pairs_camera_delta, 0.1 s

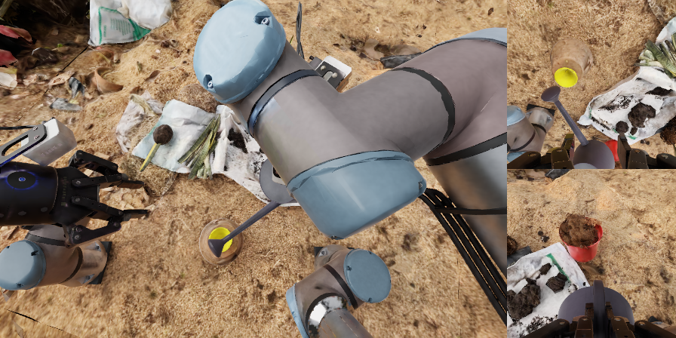R 136 -54 424, 49 13 86, 59 68 -44, 14. L -205 52 356, 55 16 82, -28 -89 37, 48. Camera 788, -1 -38 -93

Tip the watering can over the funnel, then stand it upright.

R: position x=+25 y=-18 z=+22 rotation rx=-11.1 ry=-15.4 rz=+7.5 grip=-14 | L: grip=-1
